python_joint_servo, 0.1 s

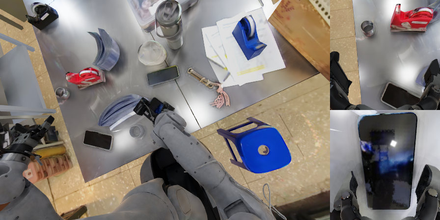R joints -104 -74 79 -119 -80 -9 70, 297 -179 17, 37 18 -91, 45 -89 0, 99. L joints 89 -85 -93 -127 78 -8 -63, 459 237 235, 82 -14 -56, -17 -99 -1, 121. Camera 197 -310 682, 16 16 -97, -43 -88 -21
right.servo_j([-1.811, -1.284, 1.385, -2.084, -1.399, -0.155, 1.219])
right.gripper.move(0.099)
left.servo_j([1.549, -1.476, -1.620, -2.221, 1.363, -0.135, -1.108])
left.gripper.move(0.121)

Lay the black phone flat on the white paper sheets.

right.servo_j([-1.806, -1.287, 1.381, -2.063, -1.404, -0.155, 1.201])
right.gripper.move(0.098)
